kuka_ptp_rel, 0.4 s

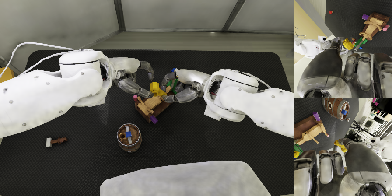R joints 105 -44 -22 105 -41 -2 -25, 456 3 217, -17 68 -72, -96 4 27, 13, tips -37 -86 195, -35 -104 195, -18 -77 99, 1 -78 93, 19 -85 82. L joints 114 -50 -24 105 -44 12 -23, 460 53 259, -20 -53 -82, 97 1 -25, 55, tips -54 67 199, -52 132 200, -21 74 101, -1 77 95, 18 83 84. Camera 176 52 786, 42 0 -91, 1 -100 0

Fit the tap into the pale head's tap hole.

R: GRIP(0.0)
L: PTP_REL {A1 1.62, A2 1.55, A3 -3.19, A4 0.41, A5 0.37, A6 -2.48, A7 0.66}
L: GRIP(57.9)
